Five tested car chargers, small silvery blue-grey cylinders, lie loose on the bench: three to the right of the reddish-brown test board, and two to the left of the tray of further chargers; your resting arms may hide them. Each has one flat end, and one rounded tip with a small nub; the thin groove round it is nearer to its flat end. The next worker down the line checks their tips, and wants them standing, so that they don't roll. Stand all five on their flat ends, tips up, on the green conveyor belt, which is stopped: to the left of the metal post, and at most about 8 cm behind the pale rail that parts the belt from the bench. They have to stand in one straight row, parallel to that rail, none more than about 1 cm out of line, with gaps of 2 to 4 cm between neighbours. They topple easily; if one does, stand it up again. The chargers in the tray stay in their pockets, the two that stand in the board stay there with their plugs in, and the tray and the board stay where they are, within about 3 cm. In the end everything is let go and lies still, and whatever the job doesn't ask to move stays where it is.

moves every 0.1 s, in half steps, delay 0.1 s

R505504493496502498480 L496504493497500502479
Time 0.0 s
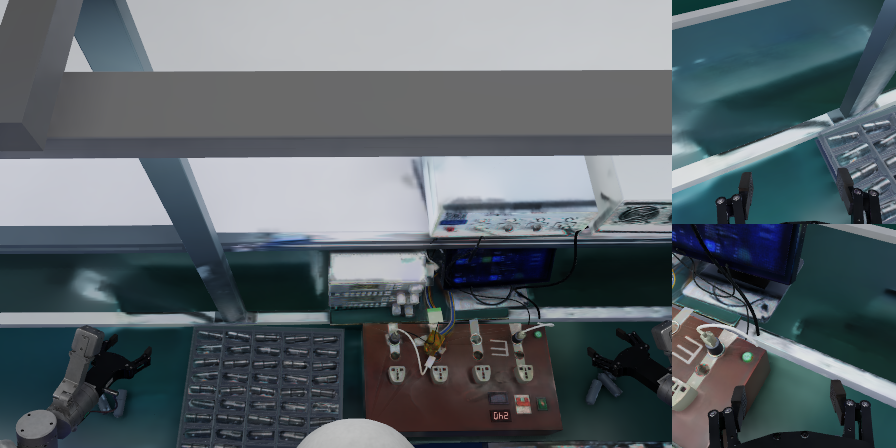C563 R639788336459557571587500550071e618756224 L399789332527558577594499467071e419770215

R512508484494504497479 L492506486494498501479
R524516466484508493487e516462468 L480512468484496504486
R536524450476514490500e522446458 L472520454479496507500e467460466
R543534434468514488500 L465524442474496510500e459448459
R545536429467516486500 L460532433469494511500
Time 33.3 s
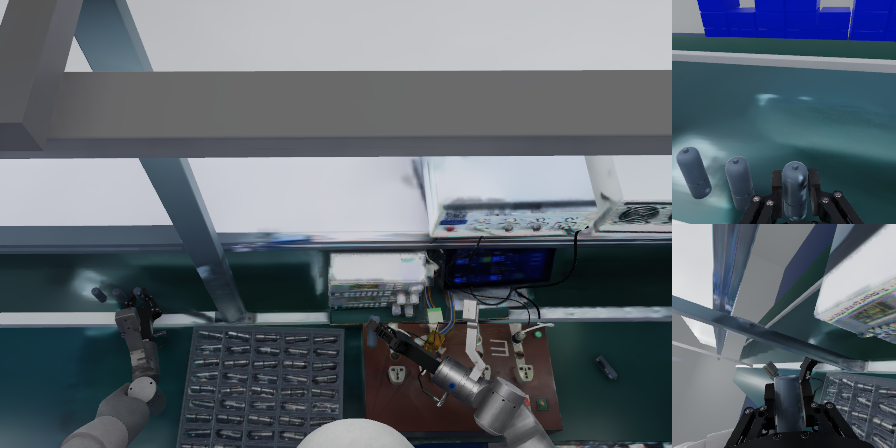C563 R519764337419506558530590533021e611765228 L386824373472517595596500528021e397749267

hold
L500502500
L500504500
L500506500
L500506500
L498506501
L498504501
L500504500
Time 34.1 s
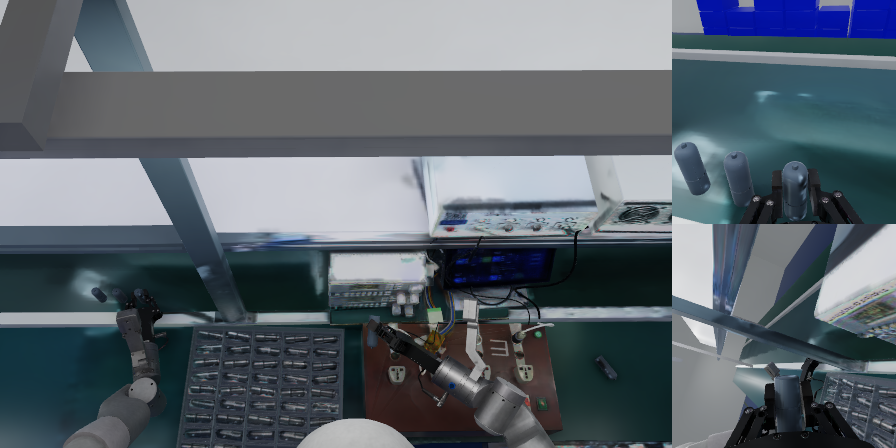C563 R519764337419506558530590533021e611765228 L386825373473518595596501528021e398750267

L500506500
L500506500
L500500500
hold
hold
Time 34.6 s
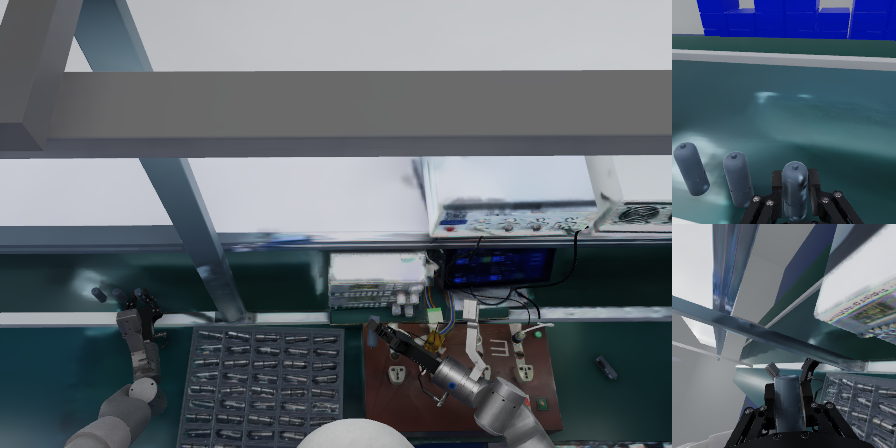C563 R519764337419506558530590533021e611765228 L386825373473517595596500528021e398750267

hold
hold
L498500501500500500519
L498500501501500502519
L500500500501500502515
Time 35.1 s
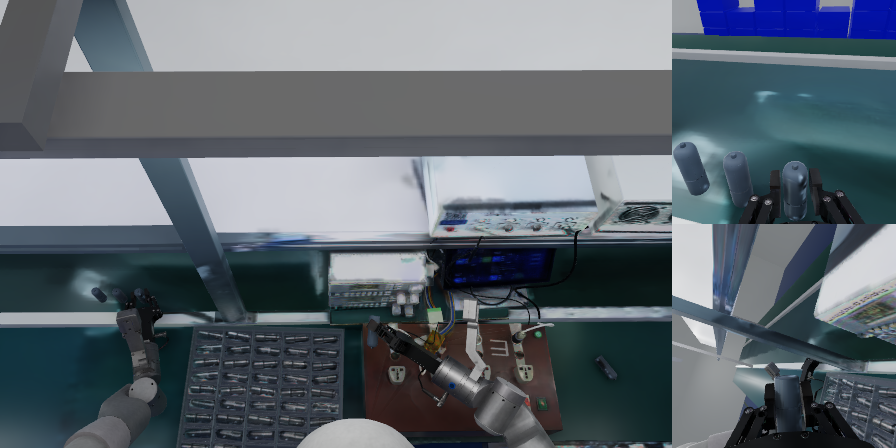C563 R519764337419506558530590533021e611765228 L386826373473517595596501528030e398750267

hold
L505494488
L510488476
L513476454501502502500
L517464437502504503500
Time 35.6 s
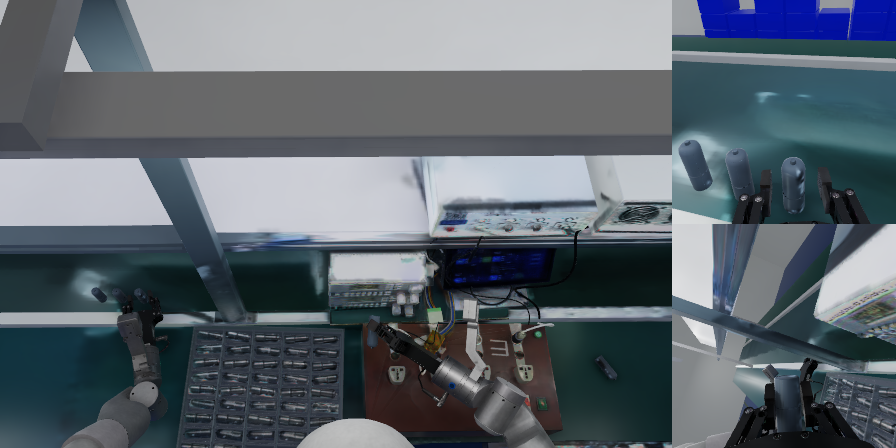C563 R519764337419506558530590533021e611765228 L388823370473516595596501528039e396748265

L532436434508514514500e460456445
L544412440513524523500e460452442
L548406443515528526500
L556406448517530530500
L564414450518532529500
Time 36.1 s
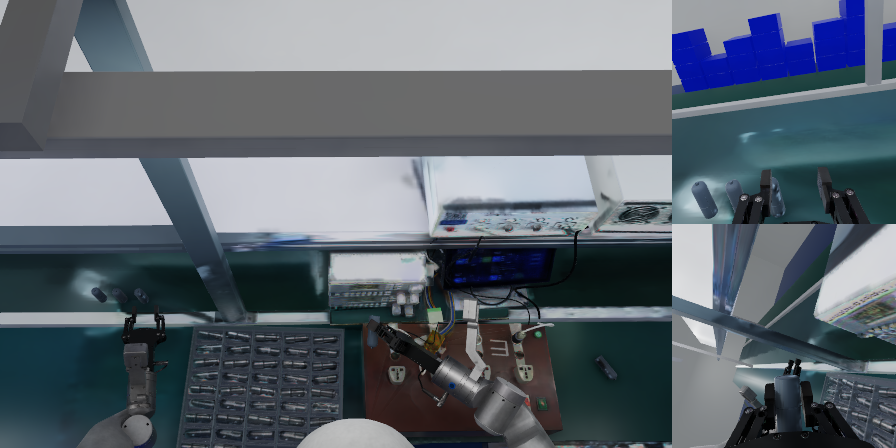C563 R519764337419506558530590533021e611765228 L399803355490502600598517509039e387736254

L567418453520532528500
L570422453523534528500
L574426456524536530500
L579434460526534529500
L582438463529534527500
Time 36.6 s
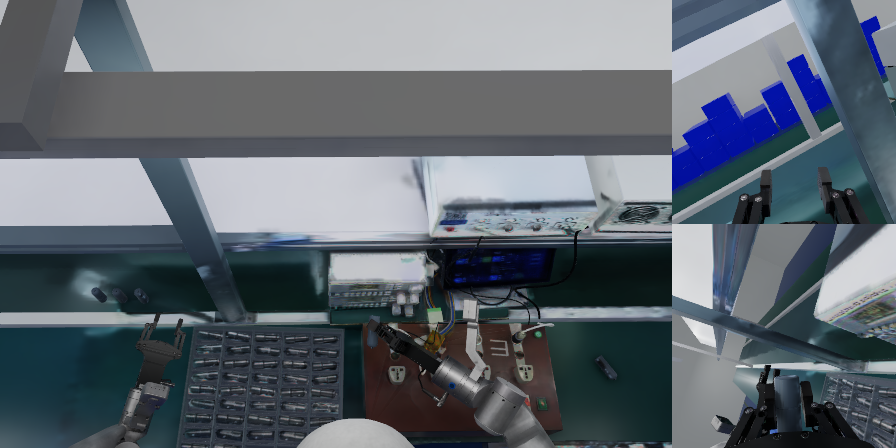C563 R519764337419506558530590533021e611765228 L420782343526483595588545484039e383727247

L589444463531534526500
L592450464533532525500e500506488
L599458467536532523500e504522495
L603470467537530521500
L608478471540524521500
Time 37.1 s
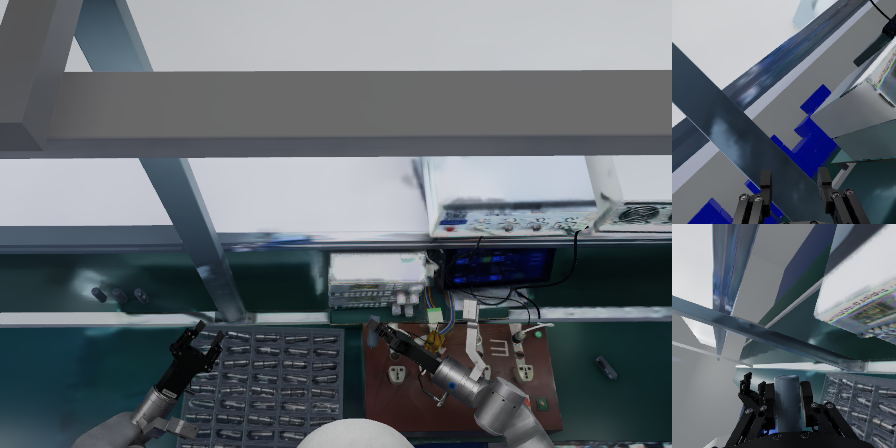C563 R519764337419506558530590533021e611765228 L446769333559467573567571477039e383728246

L610482475541522520500
L616490478544518517500
L618498481546512516500e531578519
L620508485544508517500e540586514
L618520489544504517500
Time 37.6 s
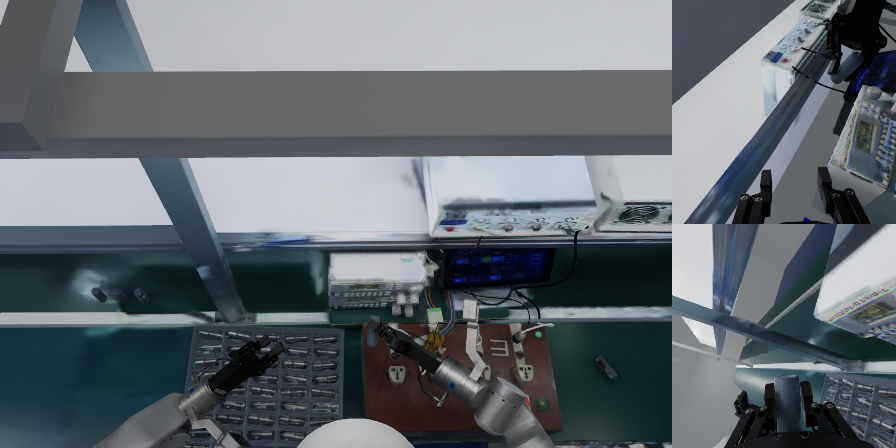C563 R519764337419506558530590533021e611765228 L476767326578457546549587499039e389742252

L612524494541500516500
L608522501537498516500
L590516504528498514500
L573510507522498511500e540542514
L548504507513498507500e528530505
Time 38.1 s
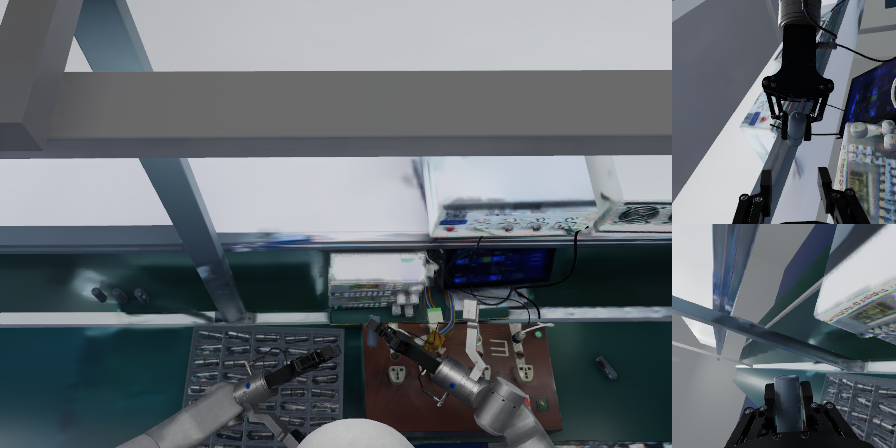C563 R519764337419506558530590533021e611765228 L501772325584456533536589527039e399757258

L528496509505498502500
L512498505
L504500502
hold
hold
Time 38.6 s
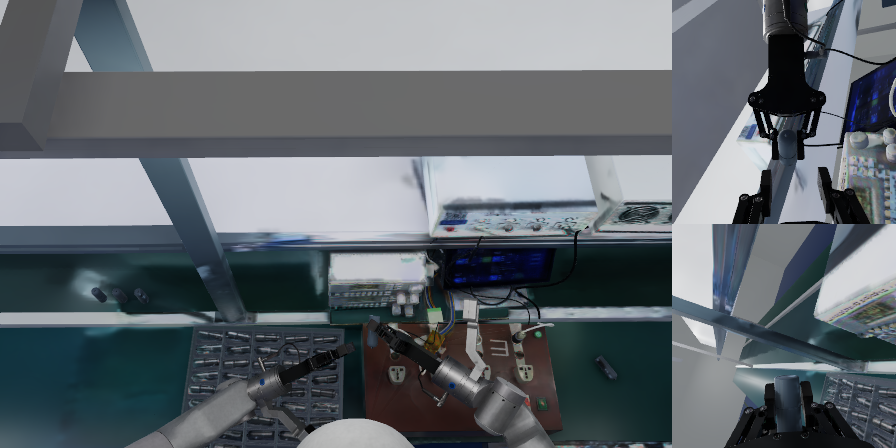C563 R519764337419506558530590533021e611765228 L509772326585457531533588533039e404761259

L513494502
L523486503
L538474506
L547470510
L542472509
L531478510
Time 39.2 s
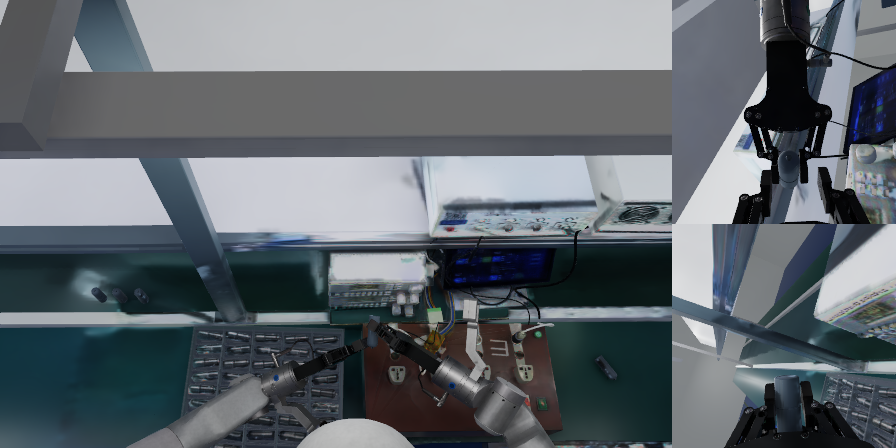C563 R519764337419506558530590533021e611765228 L517768328585457531533589533039e406763261

L518486508
L512490505
L506496503500500500470
L503496501500500500470
L501496502500500500479
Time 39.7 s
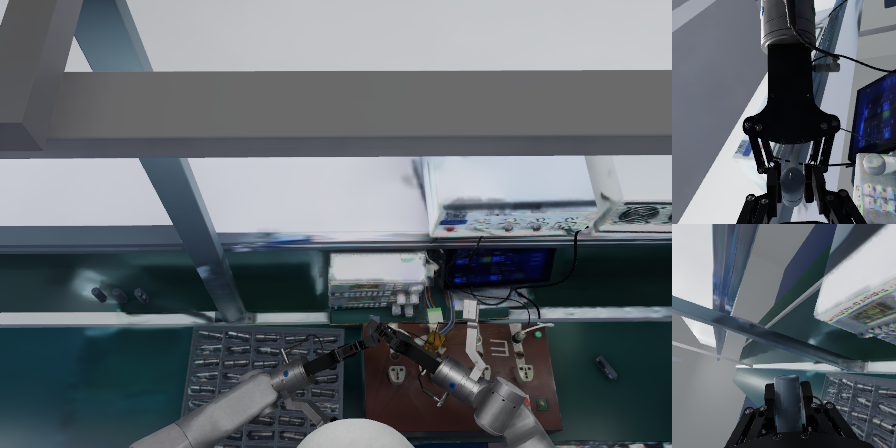C563 R519764337419506558530590533021e611765228 L521766329585457530533588533025e408764263

L500498500500500500488
L500498500500500500488
L500498500499500498488
R500500500500498500519 L500500500
R500500500500498500519
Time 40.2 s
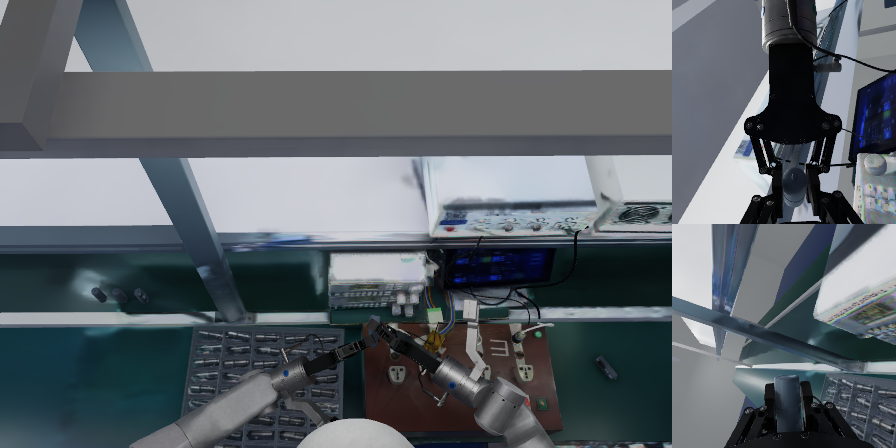C563 R519764338419506558530590533021e611765228 L521765329585457530533589533021e408764263

R511500496500500500515 L498506488
R521498493 L497512474
R544496480502496496500 L471524466493502499490
R563492469505492493500 L445534464486502496490
R582516458512484484500 L412546486475502496490
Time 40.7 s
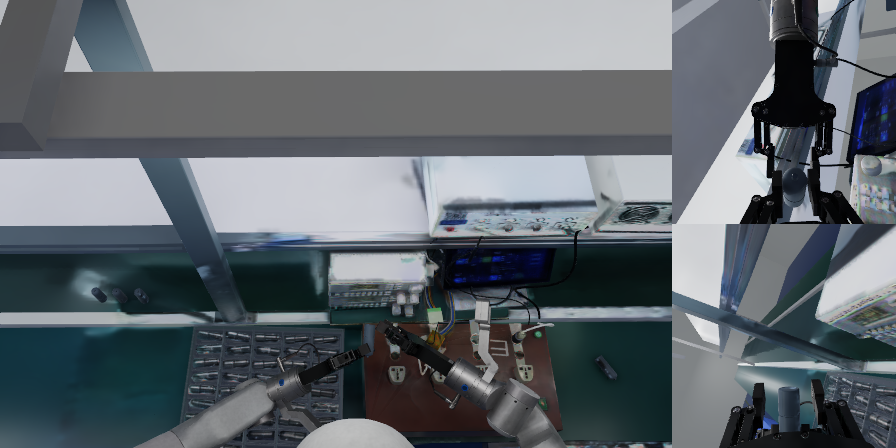C563 R525761335418505557529589535039e615760225 L517768324584456531535589530021e405763259

R593536450518478479500 L391552502465502495490
R606556456517480472500 L377554519460496495490e460466458
R607562458517480472500 L379552525458492494490e467468459
R607562462517482474500 L379550529458484491490
R610562468517486474500 L383548532460480490490
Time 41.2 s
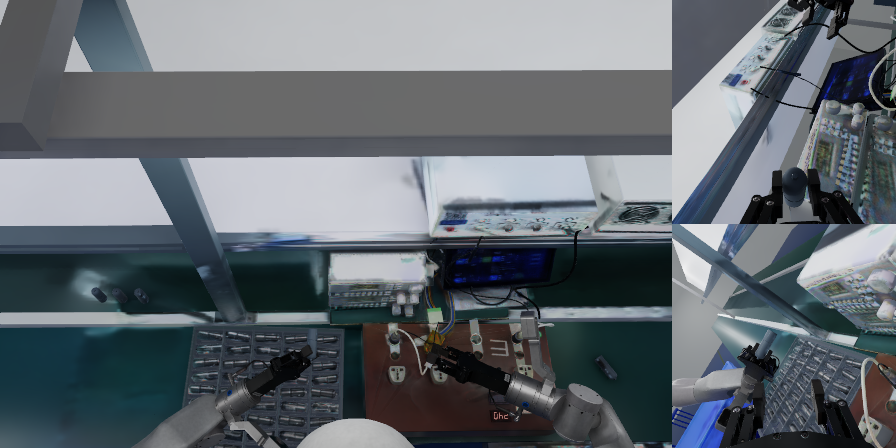C563 R550770324410512542537573558039e625744219 L488779327580463547542591500021e396755250

R612562471515490473500 L388546533458478487490
R612560475515492473500 L391544534457474485490
R614560479514494472500 L395542534456472483490
R616558485512498473500 L397540533457470481490
R616556490509502472500 L404536534460468479490e490480474
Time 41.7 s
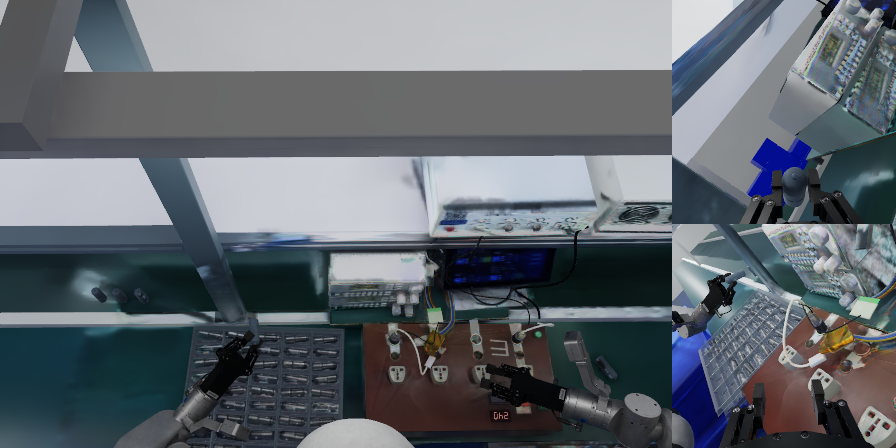C563 R578784317411528537546552572039e628736218 L459790338560477577558578478021e390747244

R618556493507504471500 L407534534459466477490e491482475
R619552499504506470500e518468520 L408532536460466474490
R619550504503508469500e518464524 L411532537460466474490
R618552509497508467500 L414530539461466472490
R618552514496512468500 L415526541463466471490
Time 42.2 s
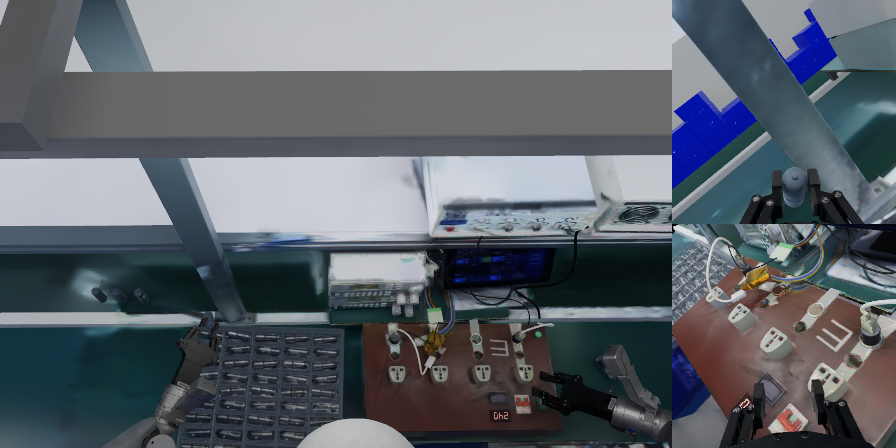C563 R608798316424549542561533572039e631730222 L433800348528501596582551476021e387741241

R617546524495512466500 L415522545464466472490
R614544527493514467500 L417520549464468472490
R613540537493514467500 L417520556465468471490
R611540543490514466500e518462577 L415518562467466470490e503506510
R598532548490510471500e513476575 L424520568470468471490e509524516
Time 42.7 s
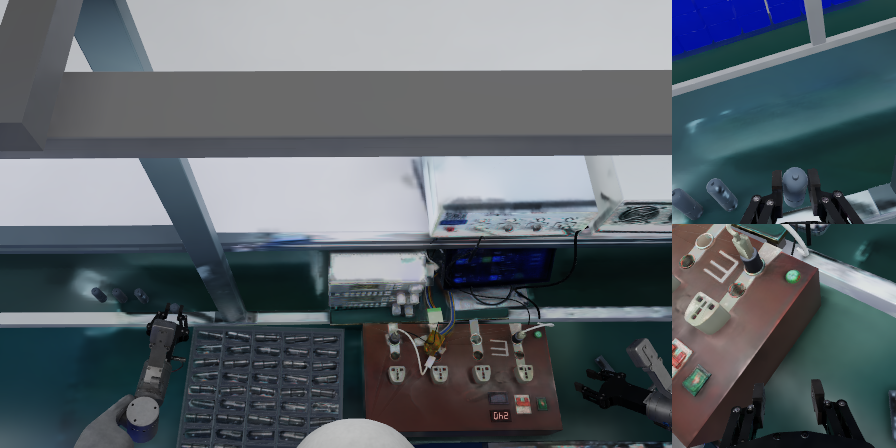C563 R637812322447571546577518561039e634727232 L411808360501533595598519493021e386737243

R587526548490508474500 L432524571473472472490
R570516559497510479500 L456534560482480480490
R552510567503508485500 L475542546492488491490
R534520552500506488500 L493552520497494495490
R522522547501506493500 L497548506
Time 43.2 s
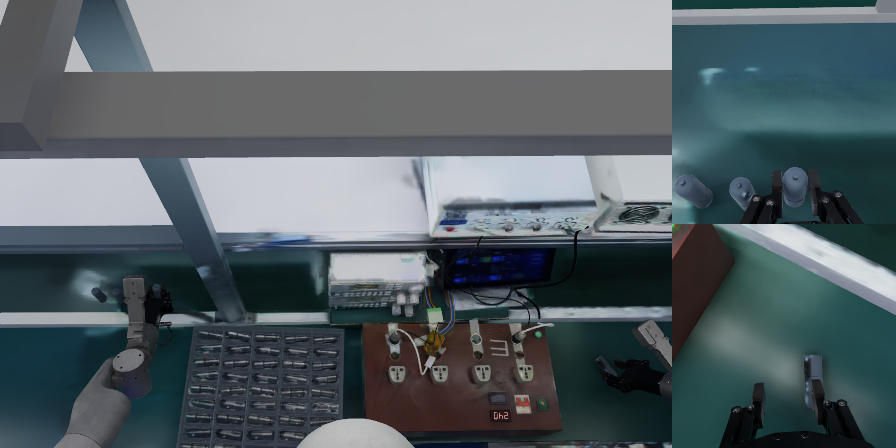C563 R656822330466584542583506555039e634732244 L399818373491550586600501509021e390745249

R511520531500504496500 L500536500
R502514520 L500522500
R502508508 L498508501
R500502504
R501500502
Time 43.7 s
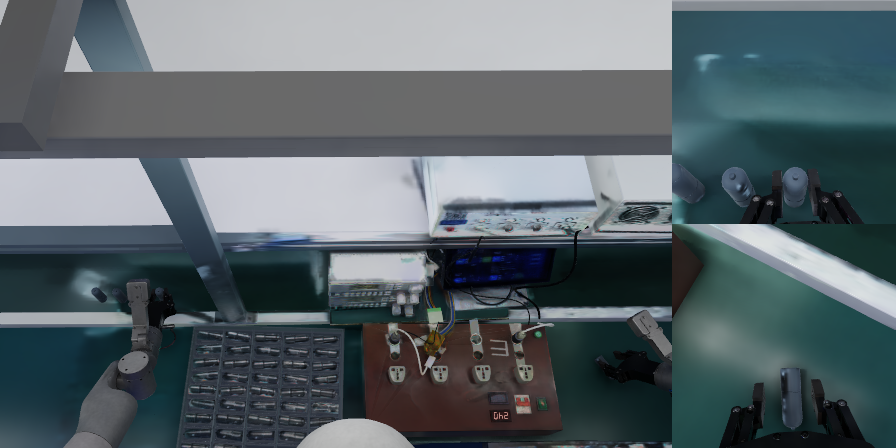C563 R659826336470585542584503554039e631738250 L399824374491550586599501510021e392750251

hold
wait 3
L502502499
L501504497
L501506497
L502506495
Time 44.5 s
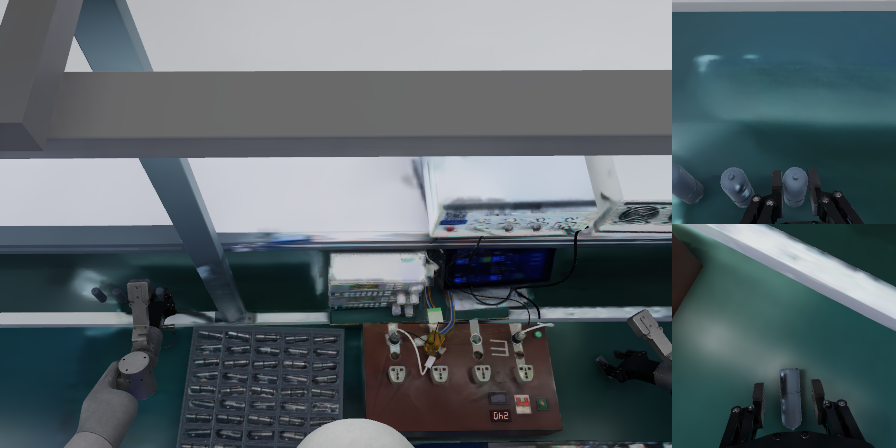C563 R659826336470585542584503553039e631738250 L399824374491550586600501510021e393750251

L502508495
L502510495
L502512495
L500500500500500500490
hold
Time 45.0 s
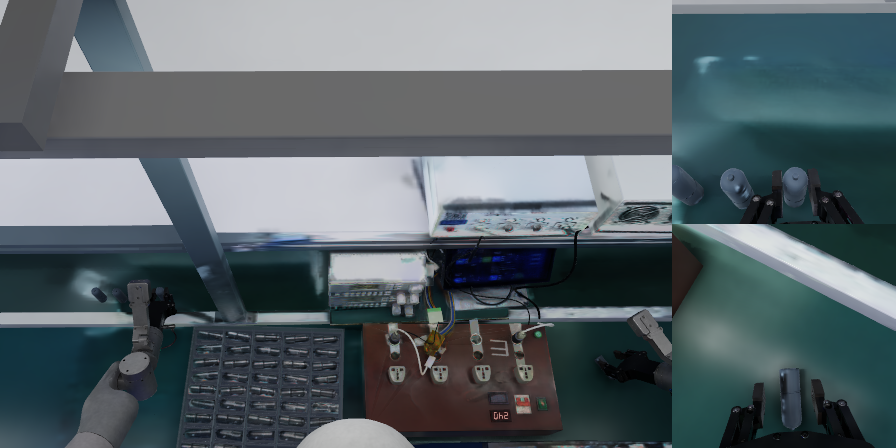C563 R659826336470585542584503553039e631738250 L399824374491549587599501510021e393750251

hold
hold
R498510501 L500500500500500500519
R499520503500502500500 L500500500500500500519
R497534506 L500500500500500500515
R499544510
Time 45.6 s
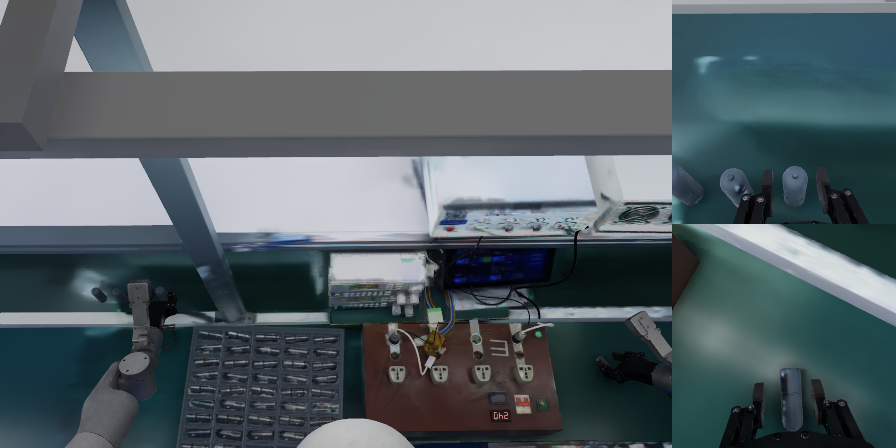C563 R659829335470586542585503553039e630740252 L399824374491549587600501510037e393750251

R495538512 L502496495
R493524513 L500492488
R496514509 L500482475
R496508505 L501470465
R499502503500502500470 L503464461
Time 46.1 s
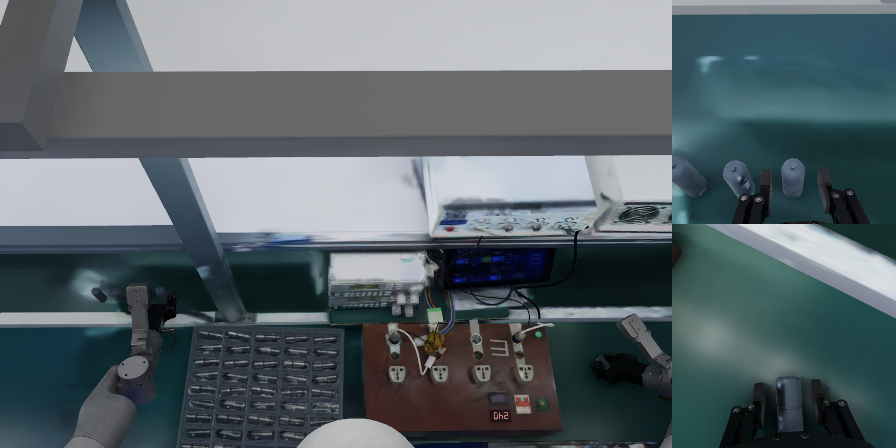C563 R658837337470586542585504553039e627745257 L399822371491549587600501510039e391747248

R501500502500502500470 L502460460
R501500502502500499481 L502464467
R501500502502500499489 L501468474
R500490500500500500489 L501478486
R500480500500500500489 L500486491
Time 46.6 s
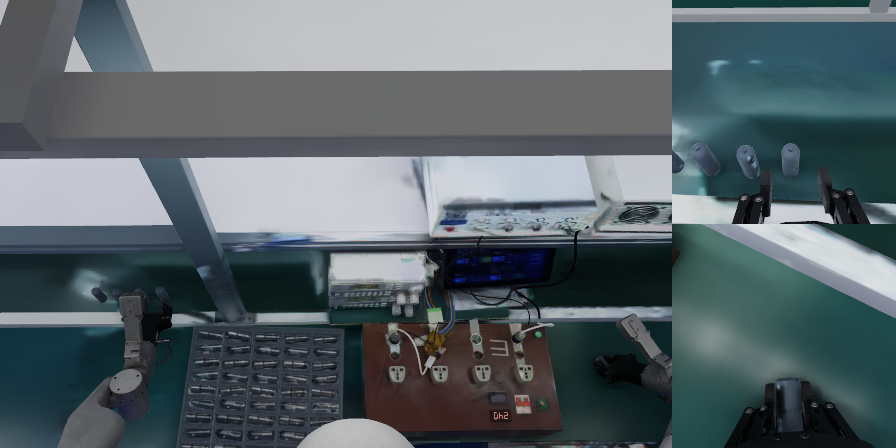C563 R658837337471586543585503552021e627745256 L400813363491549587600501510039e386737243

R503466501 L500494496
R503458498 L499496498
R505466497
R504478495
R502490499
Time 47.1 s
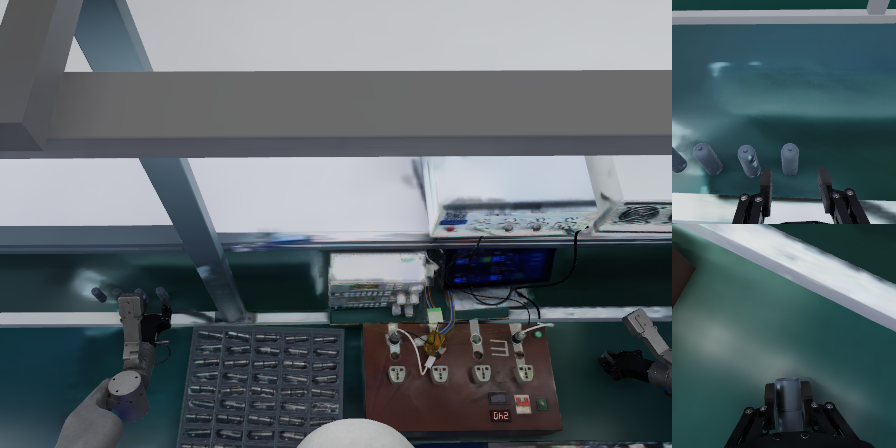C563 R658829337470585543585504552021e630741252 L400812362491549587600501510039e385735243

R503496501
hold
Re504490502
Re504490502
R506496499
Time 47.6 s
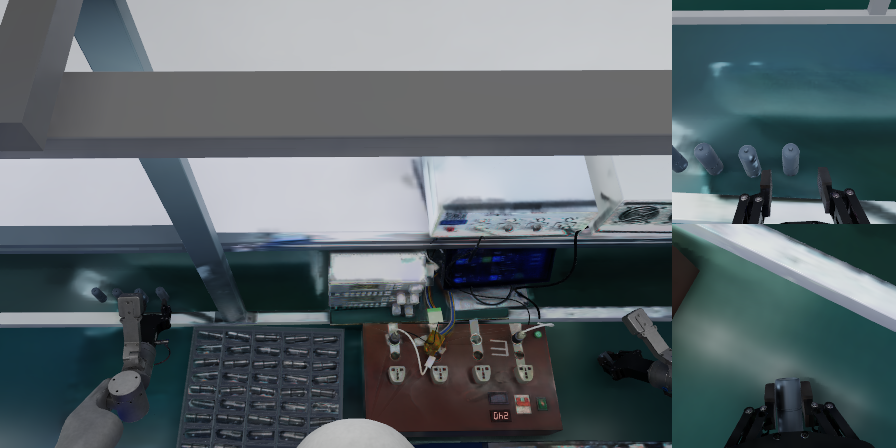C563 R657828337470585542585504552021e631739252 L400811362491549587600501510039e385735243

hold
hold
hold
hold
hold
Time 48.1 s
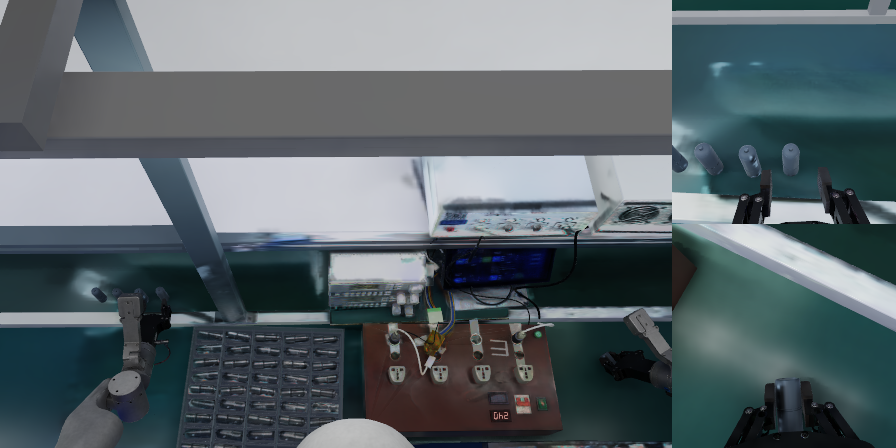C563 R658828337471586542585503552021e631739251 L400811362491549587600501510039e385735243

hold
hold
R497488499500502504490 L502500499503502505500
R496474498501504511490 L503498498506504510500
R485454486501512527490 L517496490509508520500
R475440475500520541490 L531492485513512532500
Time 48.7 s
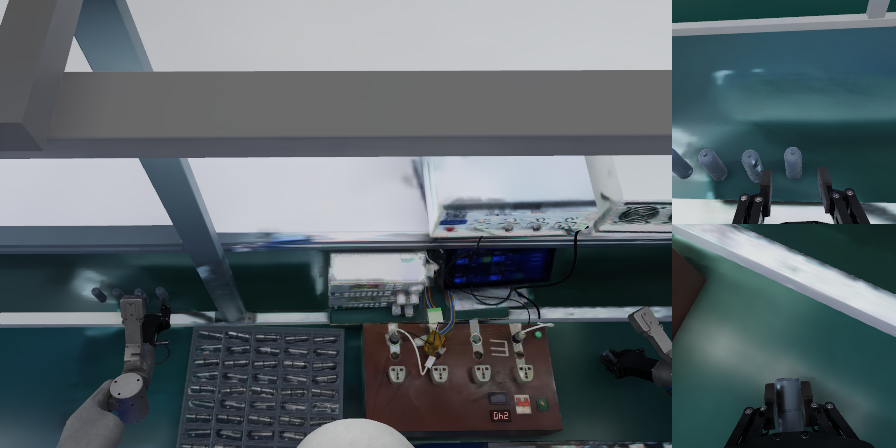C563 R656824337465582545586509550021e632737250 L400810362489545589599507508039e385735242

R462436462501524550490 L547488478517520539500
R451436454502526556490 L558484472520524544500
R443448440499522556490 L564482466521526546500
R439454436498520554490 L570482465520528544500
R428458430496518553490e507444439 L573480466521530541500
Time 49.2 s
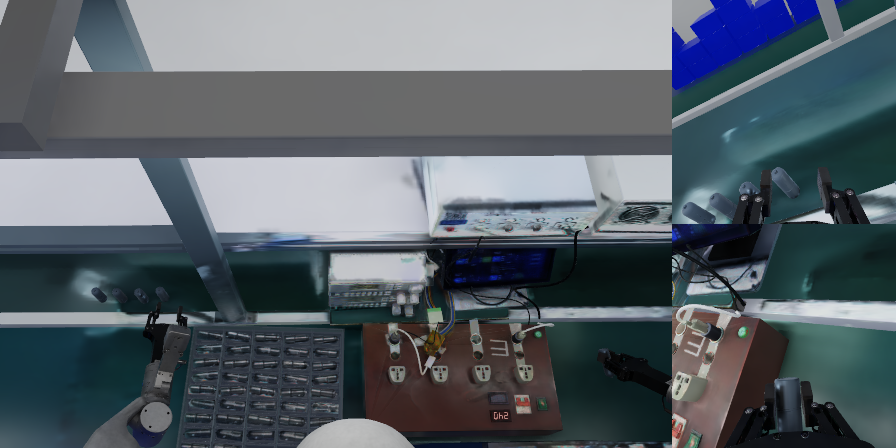C563 R644803332442554561581549533021e634729238 L413804356495523597589546494039e386737241

R418456429497518555490e494470416 L574478465521532541500
R401448427498518558490 L576478464522532538500
R400450425500516553490 L578476463522532536500e502506487
R397442439505512545490 L581476464522534531500e503508489
R391436449507508540490 L583474464525534527500
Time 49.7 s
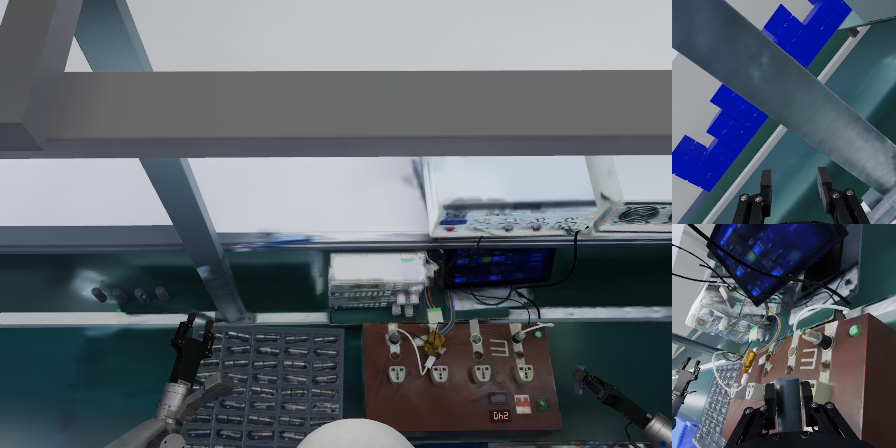C563 R620787319433522571553581526021e630726217 L433796347520503598562577485039e386738239

R381436457505504534490 L586472465527534524500
R375438462504500528490e437522414 L588474464526534522500
R370442473503496521490e438528427 L590472468530534520500
R370440486505494518490 L591470469530532517500
R364446499503492514490 L593470470531530515500
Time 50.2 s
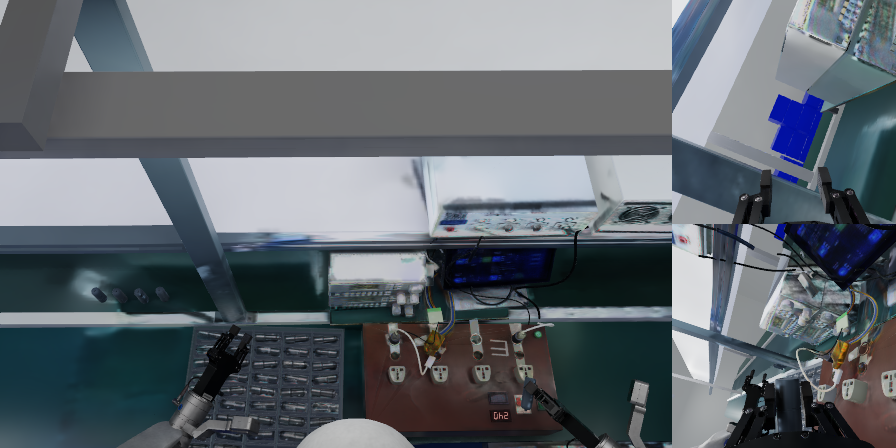C563 R588771311430502571532590529021e617730197 L457788338552486585540591491039e387741240

R360456508500490512490e472528483 L595468469533530514500
R360462524500490509490e487546505 L597468473534528511500
R363466538502490508490 L598468474533526509500e528548509
R365474553502490508490 L602466477532524507500e532552512
R367482566503490505490 L603466479533522506500
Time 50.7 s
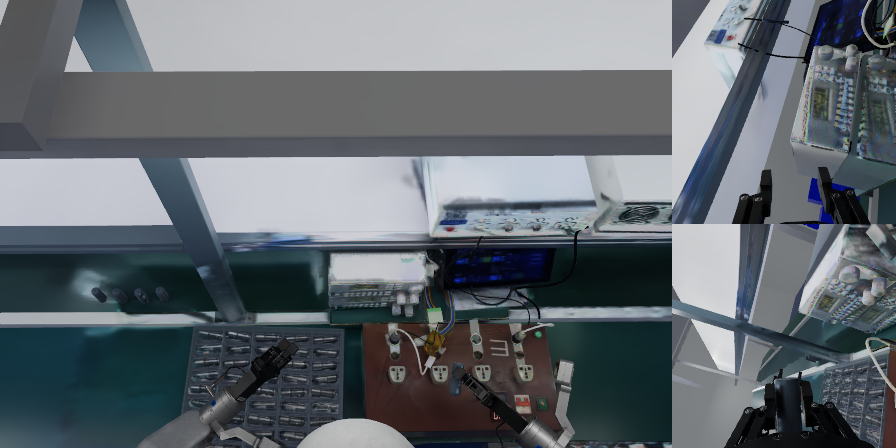C563 R553763317425497566522593529021e614739199 L483779329574471561529595510039e392750243

R378488576504492502490 L596468487531520506500
R388490582504492502490 L589472491526516506500
R413492574505496502490 L572476498519512505500
R432490563506498503490e461578573 L559478503515508503500
R455492542 L540486505510506501500
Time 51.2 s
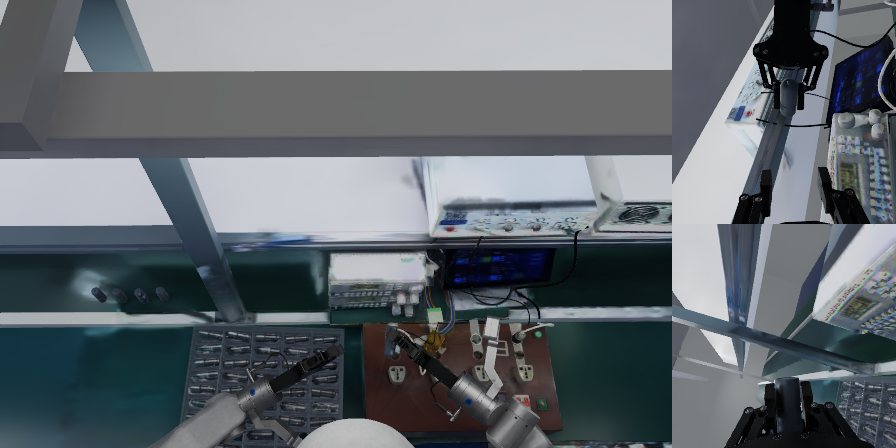C563 R526764335422496562519593530021e615758221 L505772326583463541527592528039e400760249

R471492526 L526492506
R485498511 L512498505
R496500505 L505500502
hold
hold
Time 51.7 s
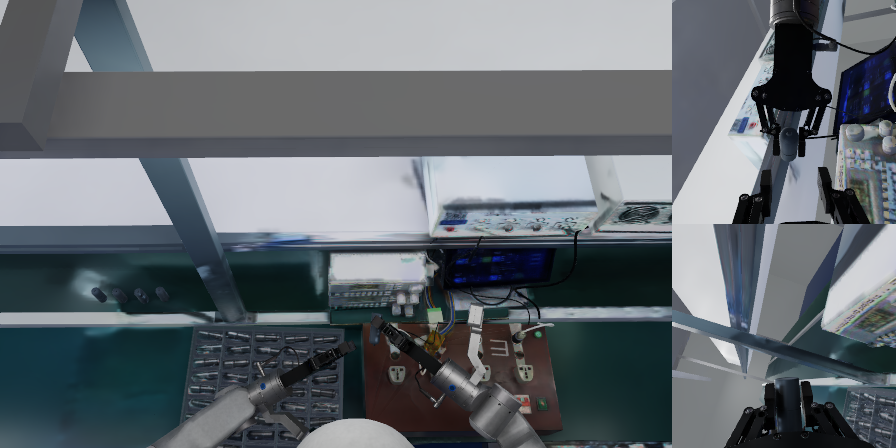C563 R520763339422494562518593532021e611765227 L509770327584462538528591530039e402762252

hold
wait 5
L514494504
L526488506
L540478510
L550472515
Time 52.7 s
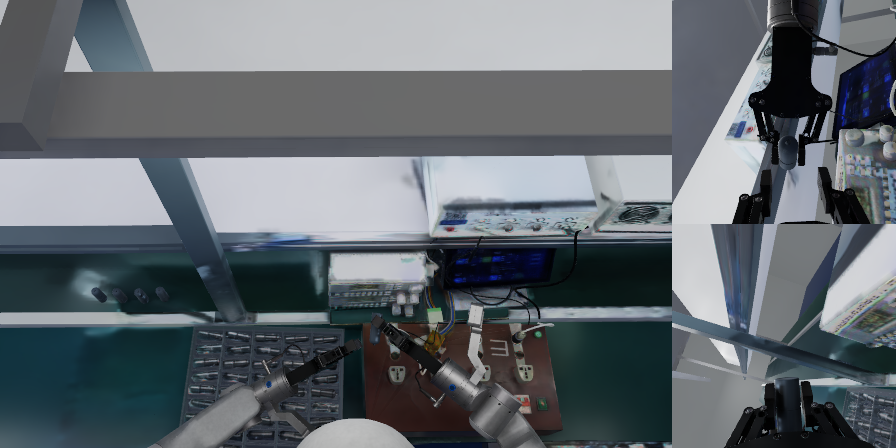C563 R520763339422494562518593531021e610765227 L513769328585463538526592530039e404763253

L545472514
L535478513
L521488509
L511492507
L505496504500500500470
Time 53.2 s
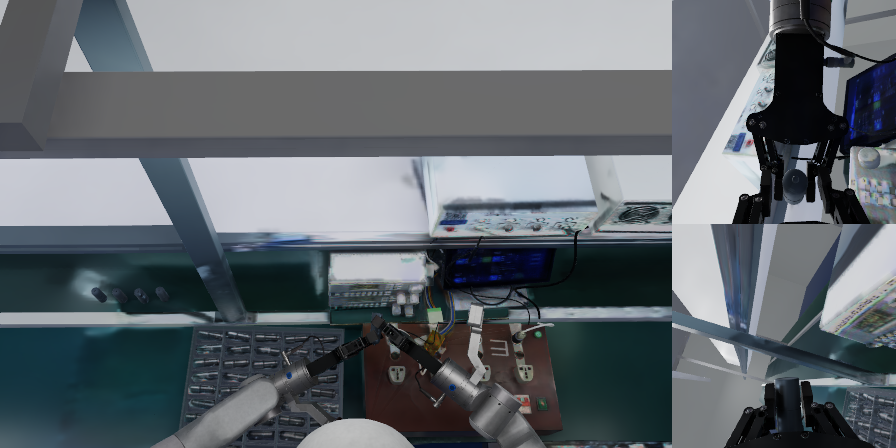C563 R520763339422494562518593531021e610765227 L522765331585462538527591530039e409767257

L501496502500500500470
L498498501500500500479
L498500501500500500488
L500498500500500500488
L500498500500500500488
